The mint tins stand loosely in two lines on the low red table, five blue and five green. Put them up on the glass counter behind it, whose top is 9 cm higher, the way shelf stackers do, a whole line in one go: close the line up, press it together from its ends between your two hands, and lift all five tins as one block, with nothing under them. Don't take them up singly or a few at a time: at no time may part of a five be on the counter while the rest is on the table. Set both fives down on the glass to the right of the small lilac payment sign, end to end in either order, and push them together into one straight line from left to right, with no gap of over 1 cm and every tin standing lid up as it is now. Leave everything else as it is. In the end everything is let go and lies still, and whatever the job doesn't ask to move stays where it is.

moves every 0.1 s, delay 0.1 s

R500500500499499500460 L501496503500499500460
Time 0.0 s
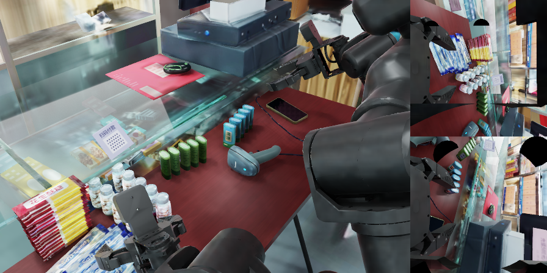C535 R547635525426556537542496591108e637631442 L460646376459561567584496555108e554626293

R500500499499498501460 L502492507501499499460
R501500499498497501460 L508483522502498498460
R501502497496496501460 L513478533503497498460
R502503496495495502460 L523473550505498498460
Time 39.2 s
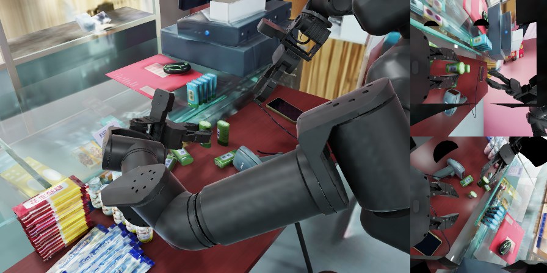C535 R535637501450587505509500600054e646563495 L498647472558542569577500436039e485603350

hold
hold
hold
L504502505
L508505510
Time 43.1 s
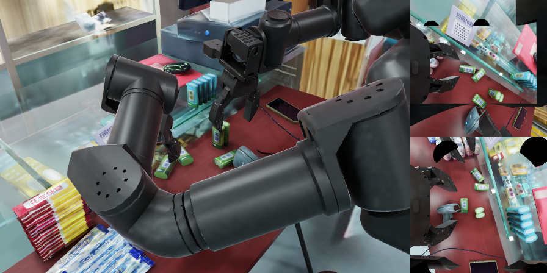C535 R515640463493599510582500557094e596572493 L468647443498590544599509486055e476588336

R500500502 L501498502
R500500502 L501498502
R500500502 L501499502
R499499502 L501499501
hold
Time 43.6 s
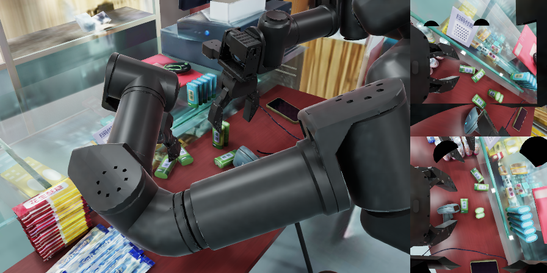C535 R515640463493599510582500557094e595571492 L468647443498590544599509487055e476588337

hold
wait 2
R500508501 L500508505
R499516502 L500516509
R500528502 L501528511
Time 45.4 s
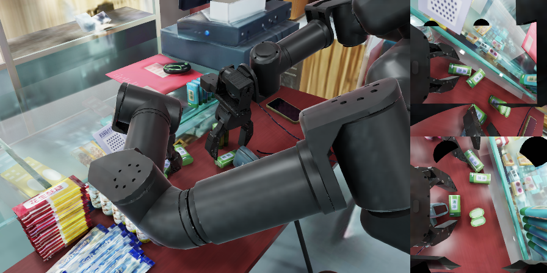C535 R513666466493599511583500556094e592575490 L468666453498589545599509487055e480595345

R500507499 L500503499
R500508498 L499502499
R500508499 L500502499
R500508498
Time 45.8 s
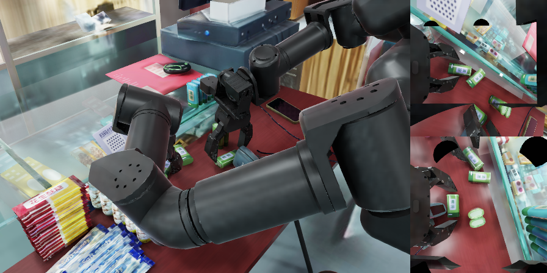C535 R513668466493599511583500556094e591576490 L468666453498589545599509487055e480595346

R500505498
R501502498e498496500
R501501498e498495500
R499499499500500500474 L500500500500500500475
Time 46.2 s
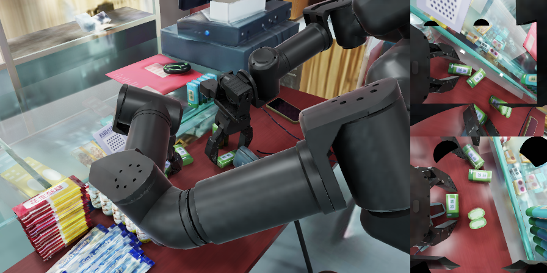C535 R513670466493599510583500556094e591576489 L468667453498589545599509487055e480595346

R499500497499500500474 L500500500500500500475
R499500498499499500479 L500500500500500500481
R500501499500499500492 L500500500500500500490
R501501499500500500492 L500500500500500500490
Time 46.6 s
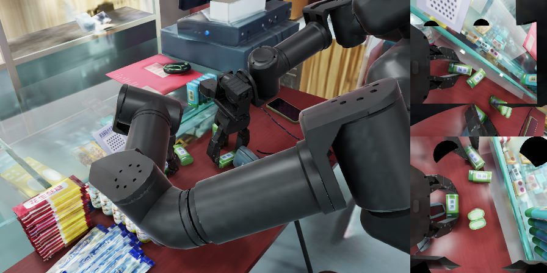C535 R513670466493599510583500556077e590575489 L468667453498589545599509487041e480595346

R501501499500500500492 L500500500500500500490
hold
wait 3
R497499504 L500496493
R494498508 L500491486500502500490
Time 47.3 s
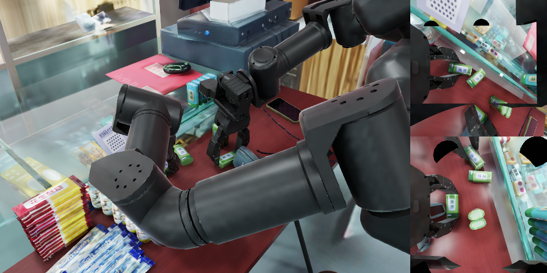C535 R513670466493599510582500557077e590575489 L468667452498590544599509486041e480595344

R491497511 L507491484500509500490
R491495510 L516494485501516500490
R494480506 L518497485501519500490
R496466504 L516498484500519501490
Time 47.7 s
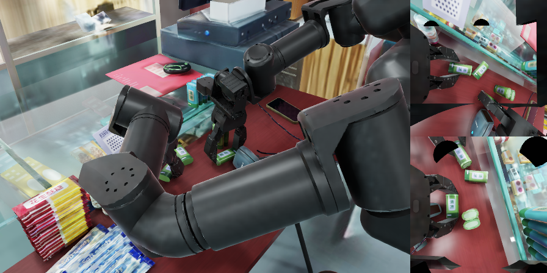C535 R511669469494599510582499557077e589573489 L473665446506589545595508471041e478592338

R497451506 L513498487500519501490
R500443509 L511498489500520500490
R509452526500499502490 L506499490500519501490
R518465542501498502490e534488514 L502500491500518501490
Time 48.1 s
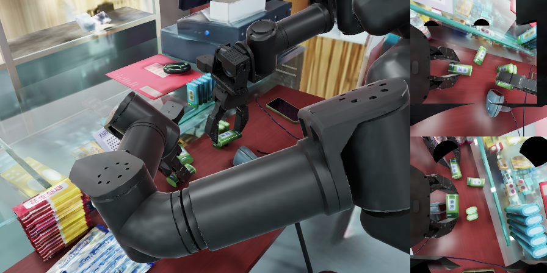C535 R512651471494599509582499558077e593567492 L479664441519589541583508444041e476587334

R526483554501499501490e539495513 L503500491500518500490
R528493554500497501490 L502500491500518500490
R530502556 L502500492500518501490
R529506556501499500490 L503500493500518501490e501504507
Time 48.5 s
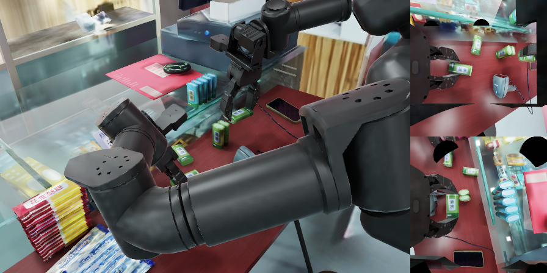C535 R523646491493599509579500562077e607564497 L482664437529589534564509423041e475586334

R522523543 L504500492500518500490e502505508
R515537534 L505501492500517499490
R511546519 L504505493500510500490
R508546514e497523497 L505508493
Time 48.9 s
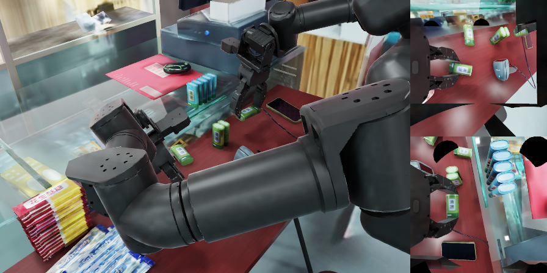C535 R530657507492599510578500563077e613566498 L484665433537589526543509410041e476587337

R503535505e496520497 L504505495
R501524500 L502502497
R498510500 L500500500500500500518
R498502502 L500500500500500500518
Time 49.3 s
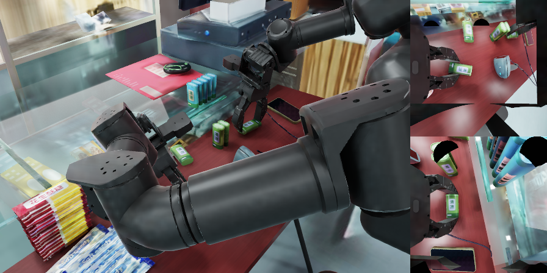C535 R532669509493599509578500563077e611572497 L485667432537589525541509409042e476587336

R499499502 L500500500500500500514
L500500500500500500506
hold
hold
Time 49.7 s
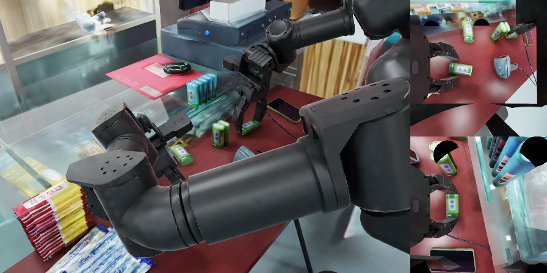C535 R532670509493599509578500563077e611572497 L485667432537589525541509409057e476587336

hold
hold
R500500501500499501518 L501500500498501505500
R500500501500499501518 L503500500496502509500
R501486500500496498514 L507497503494503513500
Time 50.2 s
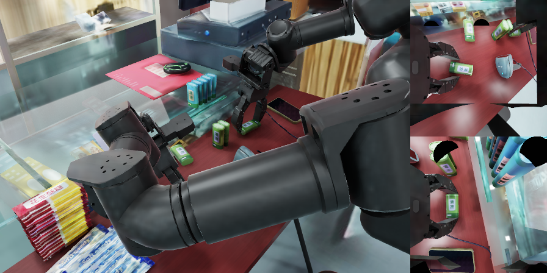C535 R532670509492599510578500563083e611572497 L485668431532592523541508409058e476587337

R500473499499492497506 L507498503492503517500
R494476500499483495500 L510498504492504518500
R494488500500476491500 L510498503492504517500
R494495498500473490464 L509499502492504517500e504497526
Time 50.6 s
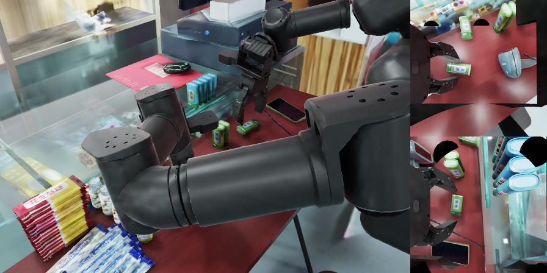C535 R532663508500600507560494579094e603568495 L487668432506599510535507407058e476583346

R494496498500473490464 L508499502492504518500e506497530
R495496498500474489471 L510500502492504517500
R494497497499474489488 L508499502492504517500
R494496497499473489500 L506499501492503517500
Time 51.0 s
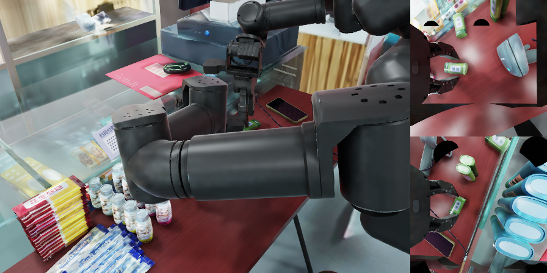C535 R531662507511599508528489595060e588565490 L490667433484599500530505405058e478582357

R494495495499473490500 L506500501492503518500
R494495494499472489500 L504500501493503514500
R497496496500471488500e478476484 L502500500494502511500
R498496498501470488500e481474484 L497499500497500506500
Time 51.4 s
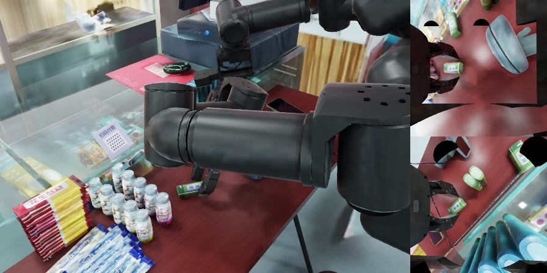C535 R529662504523597511483492598059e575560482 L492668433461591490526500403058e484578372

R501495502502471488500
R502500504501473488500 L497499500500499501472
R503505504501475489500 L499499500500500501472
R508513507501481492500 L499499500500500500479
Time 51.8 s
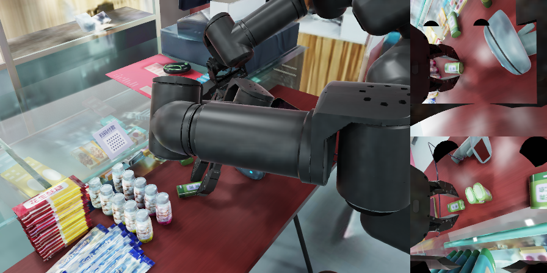C535 R528662504530593522449496586059e570554477 L492668433459591489525500403045e485578374

R511520509500487494500 L499499500500500500492
R509514506500494496500e504512505 L500499501500500500492
R506505501e504508504 L500499501500500500492
R502501498
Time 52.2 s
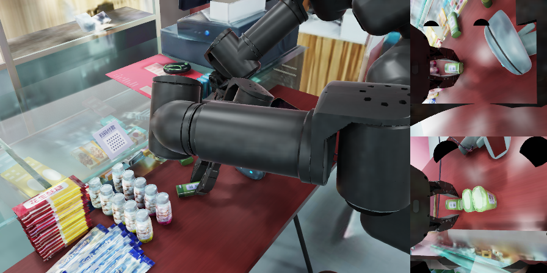C535 R530667507532590528436500576059e570555477 L492667433459591489525500403039e485577374

hold
hold
R502500500500501500471
R501500501500500500471
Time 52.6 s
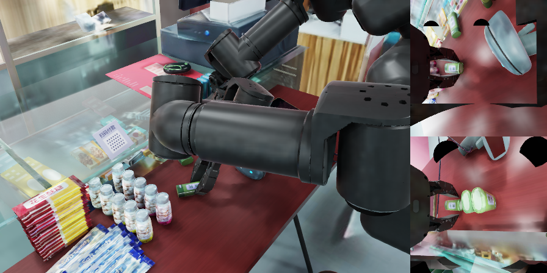C535 R531667506532591527436500577056e570556477 L492667433459591489525500403039e485577375

R501500500500500500478
R500500500500500500491
R500500500500500500491
R500500500500500500491
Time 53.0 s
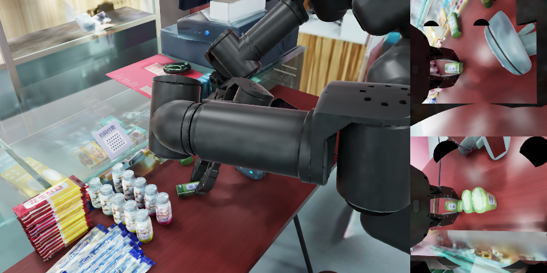C535 R531667507532591527436500577040e571555478 L492667433459591489525500403039e485577374

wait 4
R500492500497500503490 L500493500503499497490
R500484499494499506490 L501485500505497493490
R495478500490499511490 L503480508508496488490
R492478497486499515490 L505479515511495484490
R492479498485499517490 L506480519512493482490
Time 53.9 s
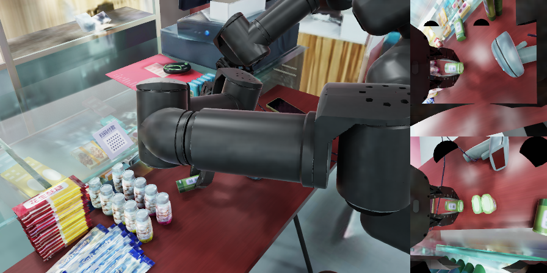C535 R530662505522596516434502576040e581550485 L492661435472596495530504405039e481577367

R492481497484498517490 L507482521512493481490
R491484496484498518490e554505523 L506484523513493480490
R492485496484499518490e552513519 L504485522513493480490
R493491493483499517490 L504489522513492481490
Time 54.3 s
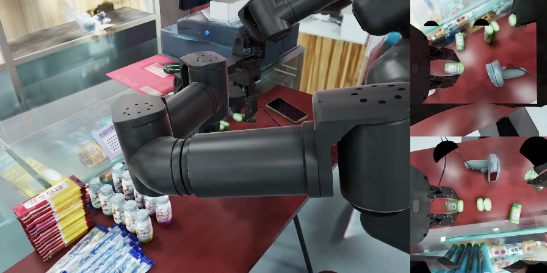C535 R527655503497600493431503573040e601548495 L495654444499599511541510409039e478582357

R492495494483499517490 L504493523512492481490
R493499496483499516490 L506498524512493481490
R493501496483499516490 L505501525512492481490
R493502496484499516490 L505503524512492480490
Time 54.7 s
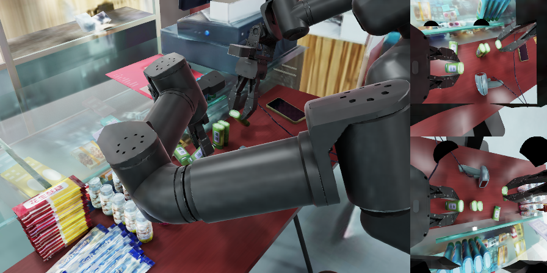C535 R523653499474591468428504569040e616556498 L498651454524592530553513416039e479590352

R494503497484499516490 L504503524512493480490
R494504497484499516490e508535498 L504503524511493480490
R495505497484500516490e501538496 L505503524511492480490
R494505495483500516490 L505503524512492481490
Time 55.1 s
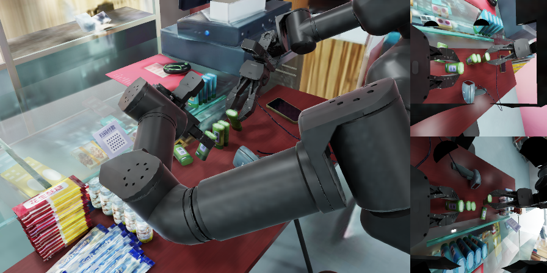C535 R519652497452568445425501567040e619570498 L500650466547572551566509426039e484600351

R494506495483498515490 L505504523512492481490
R493509493486498513490 L504504522511493481490
R493513493489500510490 L504505522510493481490
R494514493494500505490 L504511516506495488490
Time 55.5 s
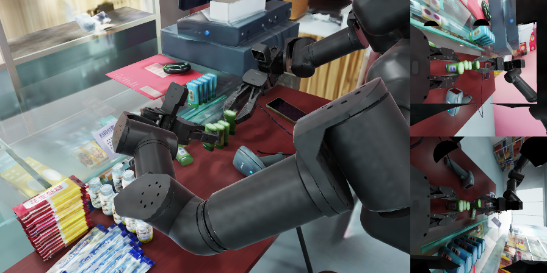C535 R516653495443546432424500564040e614583494 L502650475557550565574504433039e490608353

R495515494 L504517510502497494490
R496507497 L503515506
R498502499 L504514504
R498499500500500501517 L503509502
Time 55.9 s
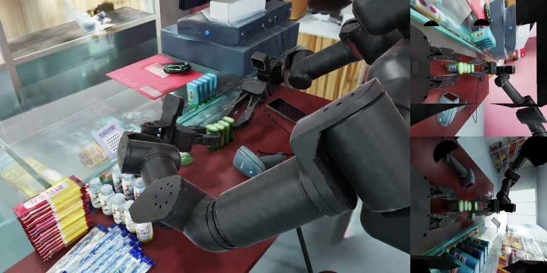C535 R515657493442543431424501564040e610589491 L503655479558542569577500436039e495611358

R498499499500500501517 L503505500
R499500498500500500513 L501502499
R499500499500500500505 L501502499
L502502500
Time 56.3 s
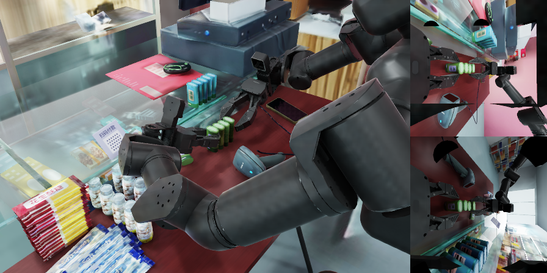C535 R515657492442542431424500564054e610590491 L504656479558542569577500436039e496612359

L502502500
L501502500
L501501500500500500517
L501500500500500500517
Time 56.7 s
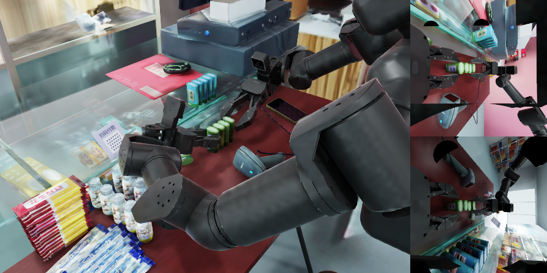C535 R515657493441542431424500565054e610590491 L504657479558542569577500436040e496612359

L501500500500500500513
L500500500500500500506
hold
hold
